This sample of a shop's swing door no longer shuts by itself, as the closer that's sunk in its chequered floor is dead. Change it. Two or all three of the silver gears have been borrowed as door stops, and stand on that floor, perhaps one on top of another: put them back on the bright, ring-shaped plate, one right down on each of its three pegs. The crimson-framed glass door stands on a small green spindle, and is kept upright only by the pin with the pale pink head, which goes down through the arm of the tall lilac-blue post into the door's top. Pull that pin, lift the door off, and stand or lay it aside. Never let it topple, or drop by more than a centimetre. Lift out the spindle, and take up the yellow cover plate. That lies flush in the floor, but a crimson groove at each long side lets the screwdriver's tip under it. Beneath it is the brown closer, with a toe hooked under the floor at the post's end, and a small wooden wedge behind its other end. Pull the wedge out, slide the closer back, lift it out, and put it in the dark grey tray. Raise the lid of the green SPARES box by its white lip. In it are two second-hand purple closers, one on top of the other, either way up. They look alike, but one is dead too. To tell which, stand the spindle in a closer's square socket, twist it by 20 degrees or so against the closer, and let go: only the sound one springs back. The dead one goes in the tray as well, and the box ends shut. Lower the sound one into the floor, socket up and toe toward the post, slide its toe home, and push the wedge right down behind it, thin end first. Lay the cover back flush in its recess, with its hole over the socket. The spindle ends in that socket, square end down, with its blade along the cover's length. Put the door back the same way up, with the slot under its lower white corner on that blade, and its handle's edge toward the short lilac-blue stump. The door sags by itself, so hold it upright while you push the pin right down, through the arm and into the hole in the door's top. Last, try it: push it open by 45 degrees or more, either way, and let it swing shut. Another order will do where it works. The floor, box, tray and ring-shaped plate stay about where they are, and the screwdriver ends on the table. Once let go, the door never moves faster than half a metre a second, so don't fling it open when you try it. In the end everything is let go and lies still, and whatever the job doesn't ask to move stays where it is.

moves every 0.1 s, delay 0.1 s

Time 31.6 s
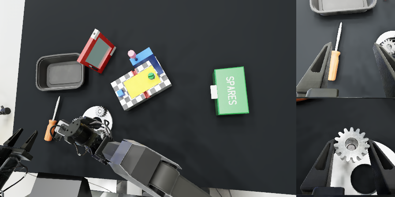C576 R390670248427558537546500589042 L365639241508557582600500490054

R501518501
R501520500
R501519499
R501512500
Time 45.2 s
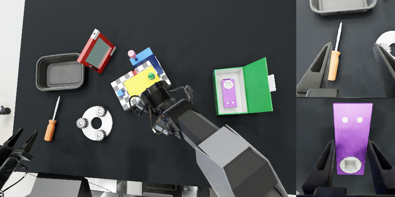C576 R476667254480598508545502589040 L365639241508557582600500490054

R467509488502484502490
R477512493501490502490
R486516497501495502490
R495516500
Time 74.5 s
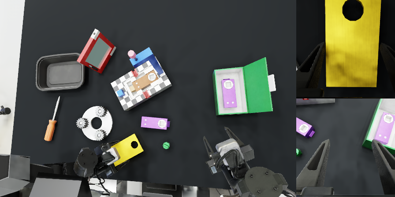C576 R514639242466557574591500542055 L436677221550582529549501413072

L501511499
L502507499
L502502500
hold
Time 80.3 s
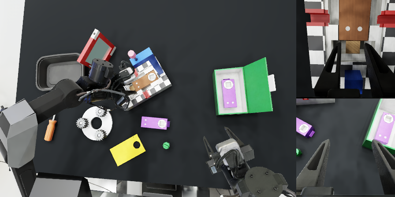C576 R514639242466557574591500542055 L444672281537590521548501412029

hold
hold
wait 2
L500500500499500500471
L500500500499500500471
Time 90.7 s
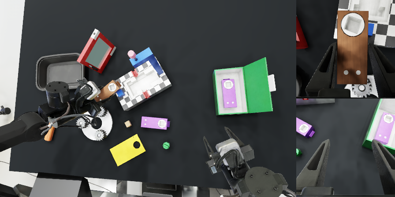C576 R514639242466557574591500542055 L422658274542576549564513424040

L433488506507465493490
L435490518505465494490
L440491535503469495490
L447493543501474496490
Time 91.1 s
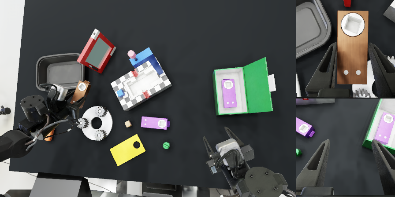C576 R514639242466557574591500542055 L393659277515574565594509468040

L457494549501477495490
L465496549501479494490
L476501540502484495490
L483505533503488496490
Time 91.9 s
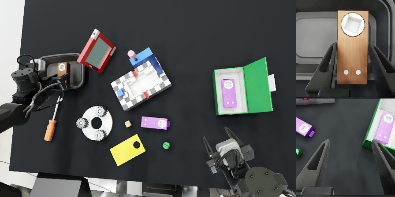C576 R514639242466557574591500542055 L374666296497576564600501503040

L500496511505500499490
L502494508504501499490
L503492508504501499490
L503490508504501499490
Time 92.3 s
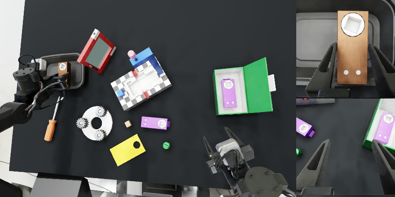C576 R514639242466557574591500542055 L374667297497576565600501503040

L502490508504500500490
L502490508505500500490
L503491507504501499490
L502494504
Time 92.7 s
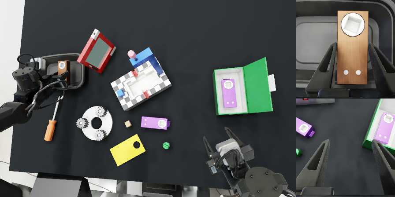C576 R514639242466557574591500542055 L374666298497575566600501503040

L501496502
L500497501
hold
hold
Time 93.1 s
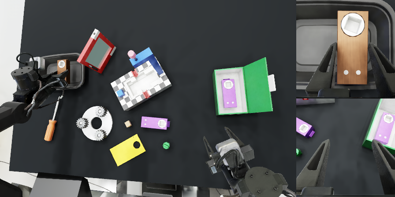C576 R514639242466557574591500542055 L374665299498574567600500503040

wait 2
L499510503495500500490
L498520506490500500490
L497528505492499500490
L498531501495499500490
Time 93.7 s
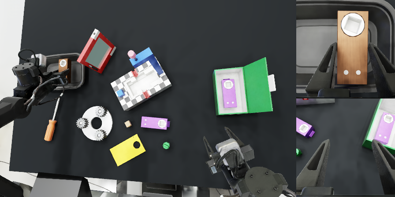C576 R514639242466557574591500542055 L374668300498578563600500502040

L499526498
L499521497
L499513497
L498508497
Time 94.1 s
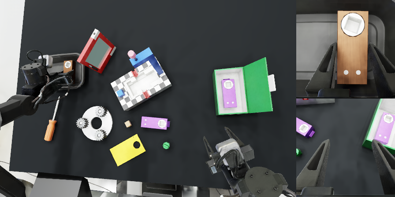C576 R514639242466557574591500542055 L374675301498579561600501502040

L498505498
L499504499
L499504498
L499504499
L499504499
L499503499
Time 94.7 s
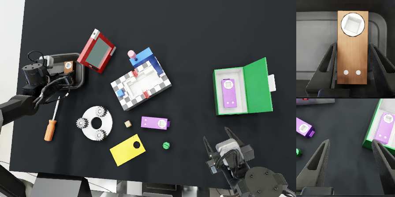C576 R514639242466557574591500542055 L374676300498579561600501502040

L499502499
L500502498
L499502499
L500502499
L500502499
hold
L500501499500500500514
L500501499500500500509
L500500500500500500507
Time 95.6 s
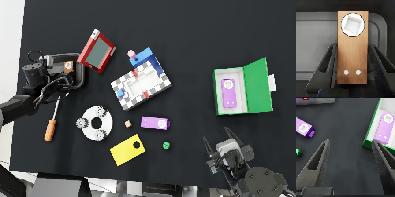C576 R514639242466557574591500542055 L374675301498579561600500503045

hold
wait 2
L500493499
L500485499
L500479501
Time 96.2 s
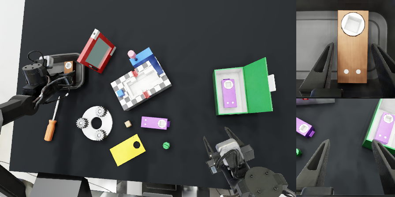C576 R514639242466557574591500542055 L374675300498580560600500503049

L501475503
L510471498501506500500
L520467493500511501500
L542473484499522500500
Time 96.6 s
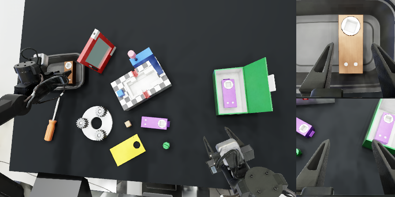C576 R514639242466557574591500542055 L375667299500581559600501499049

L561482476499532499500
L568491469498535499500
L568495466497535499500
L568495466499536499500
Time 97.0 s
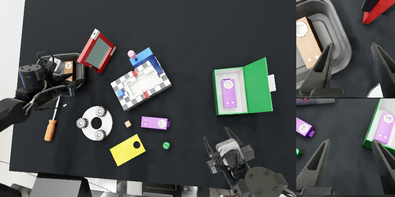C576 R514639242466557574591500542055 L397661290523582552590502457049

L568494467501536499500
L567495466504536498500
L567497465505537498500
L565502461503535497500
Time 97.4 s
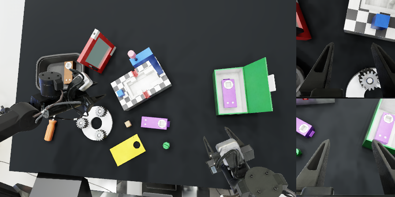C576 R514639242466557574591500542055 L422659276547580537558504419049

L565505459500533496500
L560508458498529496500
L557510459497526496500
L549512462496523497500
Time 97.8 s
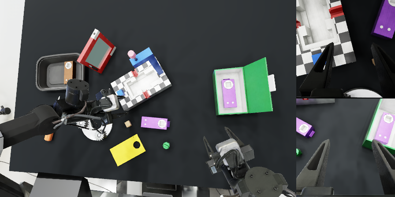C576 R514639242466557574591500542055 L446660261563577515519504402049

L544512466497520497500
L532516475498514498500
L524520481499510499500
L515519490499505500500
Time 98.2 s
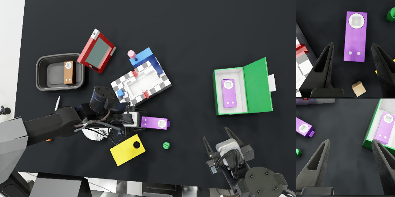C576 R514639242466557574591500542055 L460664250567574497496500400049

L511515495
L508511497
L507510497
L505506497
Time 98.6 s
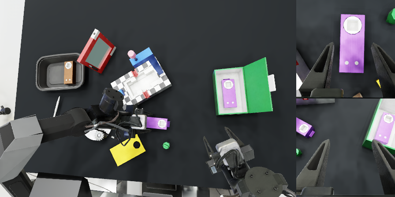C576 R514639242466557574591500542055 L464670248567574495493500400049

L503503498
L502501498
L501501498
L501501498
L501500499
L501501499
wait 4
L501508500500500500508
L503516500500500500508
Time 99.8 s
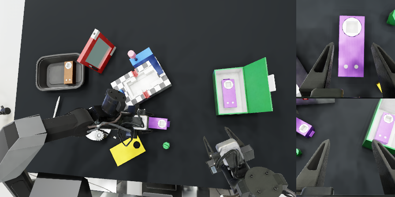C576 R514639242466557574591500542055 L465671248567574495493500400050

L501520498
L499519498
L498512500
L498505500
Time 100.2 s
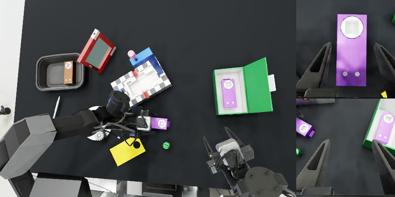C576 R514639242466557574591500542055 L466677247567574495492500400056

L498502500
L498501501
hold
hold
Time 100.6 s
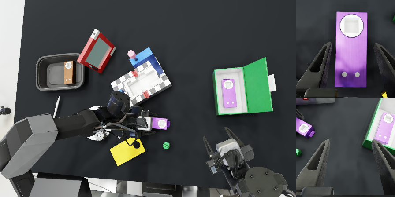C576 R514639242466557574591500542055 L466677247567574495492500400056

hold
hold
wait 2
L500499500500500500460
L500500500500500500460
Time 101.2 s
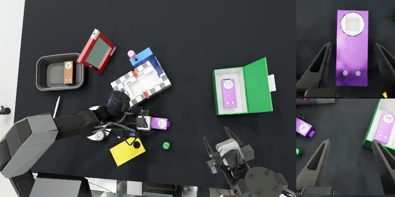C576 R514639242466557574591500542055 L465678248567574495492500400049

L500500500500500500460
L500500500500500500461
L500500500500500500461
L500500500500500500461
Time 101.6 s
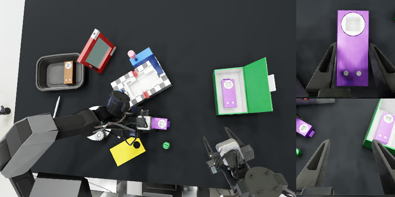C576 R514639242466557574591500542055 L465678248567574495492500400040

L500493500
L500486500
L498473507500496501490
L498460516502492500490
L496452537505482499490
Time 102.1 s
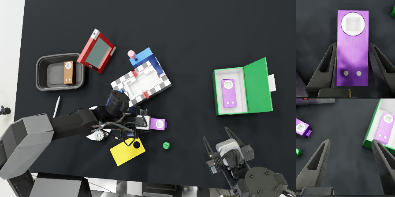C576 R514639242466557574591500542055 L463675248563578495495497400040

L491451553506474500490
L487461558505474498490
L485469556504477495490
L485481551503480495490
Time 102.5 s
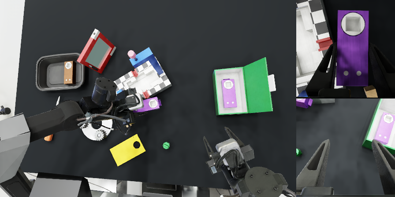C576 R514639242466557574591500542055 L459662265560578517527500404040

L487487546502481495490
L492499534501487496490
L498508522502494497490
L501511513
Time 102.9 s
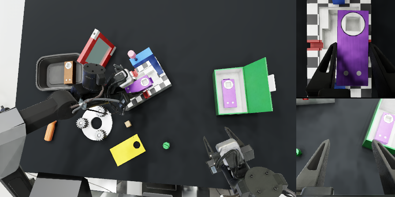C576 R514639242466557574591500542055 L454661280557576530547500412040

L501508509
L502504508
L502502508
L502498507
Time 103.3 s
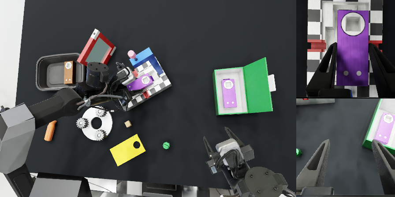C576 R514639242466557574591500542055 L453667283557576530548499412040

L502494506
L503492505
L503491505
L503491505
L503491505
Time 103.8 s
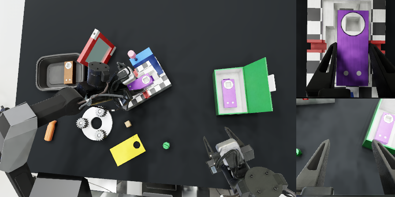C576 R514639242466557574591500542055 L453668283557576530548499412040

L502493503
L502495502
L501496501
L501496500
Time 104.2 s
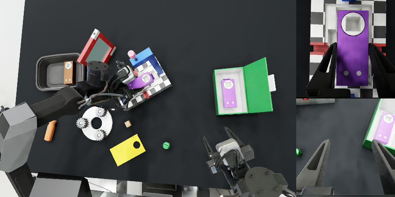C576 R514639242466557574591500542055 L454667284558575532548500412040

L501497500
hold
hold
hold
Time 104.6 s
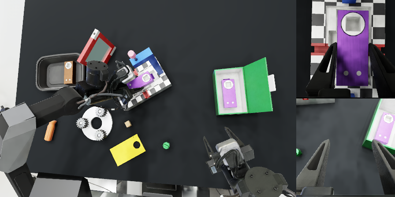C576 R514639242466557574591500542055 L454666284558575532548500412040

L501502502
L502505504
L501506503
L500507500
L499506500
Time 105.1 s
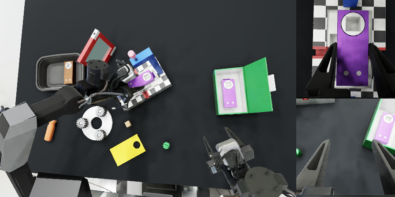C576 R514639242466557574591500542055 L455666285559574532548500412040

L498504500
L499504500
L499505500
L499504500
L499503500
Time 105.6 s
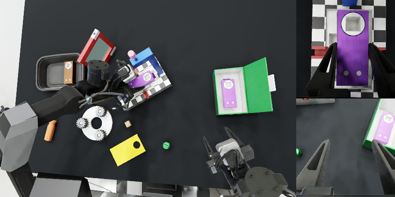C576 R514639242466557574591500542055 L455666285559574532548500412040

hold
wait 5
L499501501
L498502502
L499505502
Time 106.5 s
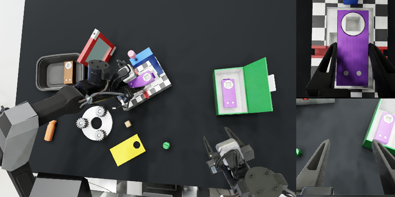C576 R514639242466557574591500542055 L455667285558575532548500412040

L499507501
L500511500
L500514499
L500516499
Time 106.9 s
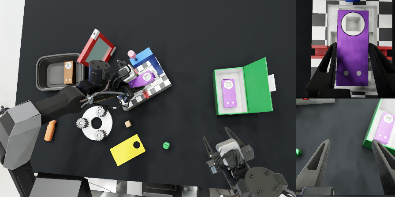C576 R514639242466557574591500542055 L454670286559574532548500412040

L500516499
L500513499
L500511499
L500506500
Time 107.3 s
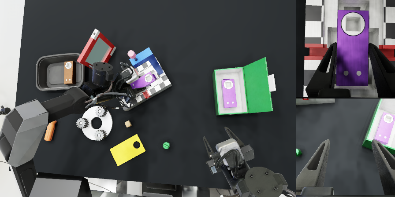C576 R514639242466557574591500542055 L454674286558575532548500412040

L499505499
L499504498
L499504498
L499504498
L499504498
L499503498
L499502499
L499502499
L499502499
L499502499
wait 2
L503501502
L507500504
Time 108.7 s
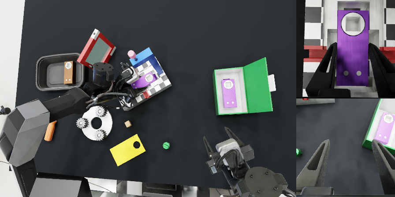C576 R514639242466557574591500542055 L455675286559574532548500412040

L509500505
L510500505
L507500504
L505500503
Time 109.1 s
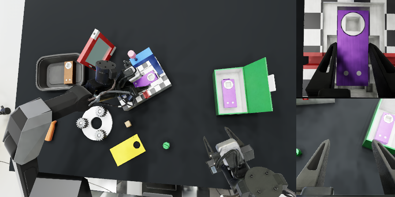C576 R514639242466557574591500542055 L457675287559575532548500412040

L503500501
L502500501
L502500501
L502500501
L502500501
hold
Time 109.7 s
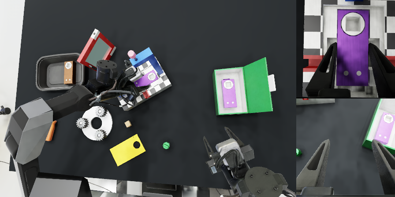C576 R514639242466557574591500542055 L457675287559575532548500412040

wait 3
L501500500500500500514
L500500500500500500505
hold
hold
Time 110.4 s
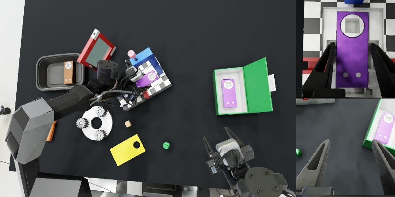C576 R514639242466557574591500542055 L458675288559574532548500412046

hold
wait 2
L499487499
L498475499
L494467490498500500500
